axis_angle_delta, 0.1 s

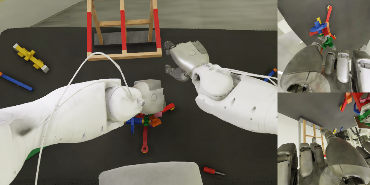R 548 -48 221, 32 31 -89, -94 1 -34, 30, tips -50 -71 197, -46 -108 197, -28 -73 100, -8 -77 94, 10 -85 84. L 406 18 212, 27 12 -95, 46 -89 2, 30, tips -50 73 194, -48 111 193, -28 77 99, -7 79 94, 11 85 83. Camera 170 35 1015, 32 1 -95, 2 -100 0

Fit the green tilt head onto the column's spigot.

right position: 0.0 0.0 0.0; gripper: 3.2; thumb: 0.0 0.0 0.0; index: 0.0 0.0 0.0; middle: 0.0 0.0 0.0
left position: 0.0 0.0 0.0; rotation: 0.48 -0.88 0.00 8.7; gripper: 3.3; thumb: 0.0 0.0 0.0; index: 0.0 0.0 0.0; middle: 0.0 0.0 0.0; ring: 0.0 0.0 0.0
